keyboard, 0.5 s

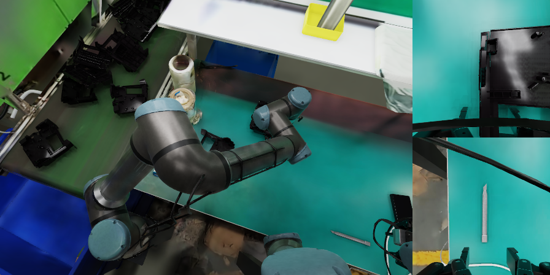R 612 758 -59, 7 100 -3, 31 1 95, 54. L 313 881 393, 0 100 0, 42 0 91, 58. Camera 915, 0 92 39, 100 0 0

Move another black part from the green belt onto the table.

R> x1 L> a19 r94 w4 q2 z29
